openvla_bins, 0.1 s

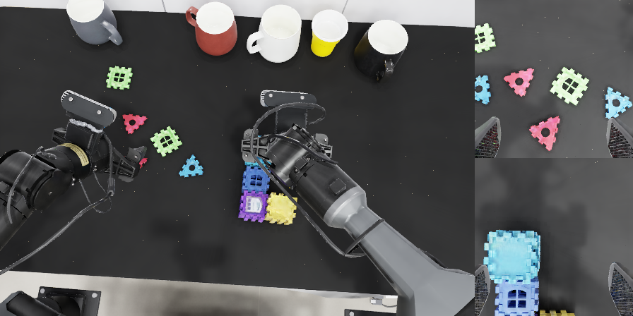R 83 -24 714, 6 -10 99, 100 7 -5, 88. L -204 -27 685, 23 -25 94, 90 41 -11, 81. Camera 798, 0 -28 -96

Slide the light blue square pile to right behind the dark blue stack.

148 134 122 134 126 121 224 128 128 128 128 128 128 208
